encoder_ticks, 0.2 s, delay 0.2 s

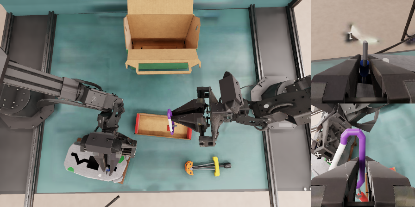R joints 20 -11 50 41 -30 -10, -78 -50 208, 0 96 -27, 93 -9 -35, 5. L joints -7 18 28 107 -74 -47, -229 138 116, -92 12 -37, 12 99 1, 7. Camera -137 12 681, 19 -2 -98, 0 -100 2
2275,1922,2622,2510,1711,1936,5,1973,2249,2369,3268,1203,1514,7

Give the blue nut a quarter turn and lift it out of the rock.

2275,1922,2622,2510,1711,1936,0,1948,2146,2542,3057,1375,1557,0
